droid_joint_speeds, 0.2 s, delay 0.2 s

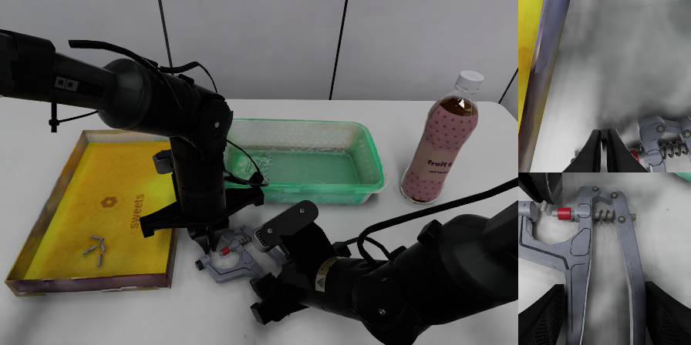R joints 50 114 -36 18 -25 -9, 273 -24 12, 52 44 -73, 63 -77 -1, 55. L joints -37 121 -81 2 54 -60, 319 73 20, -2 1 -100, 38 -93 -2, 3. Camera 15 2 445, 73 0 -68, 1 -100 1

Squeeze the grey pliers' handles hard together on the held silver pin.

[0.00, 0.00, -0.01, 0.06, 0.02, -0.04, 0.84, 0.00, 0.00, 0.00, 0.00, 0.00, 0.00, 1.00]
